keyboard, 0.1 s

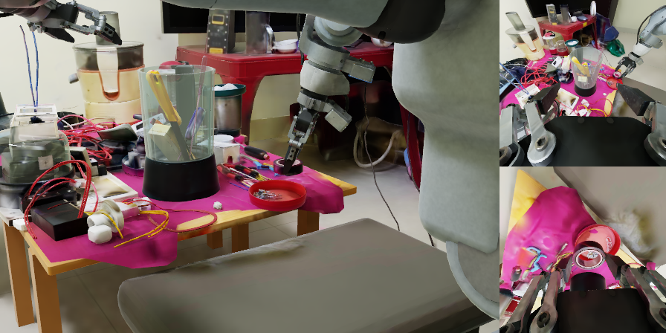R 77 330 1095, -30 95 8, -24 1 -97, 60. L -251 79 966, 42 47 78, 88 0 -47, 101. Camera 398, 0 29 96, 100 0 0

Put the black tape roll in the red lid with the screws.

R> a1 f1 s3 x41 L> x1
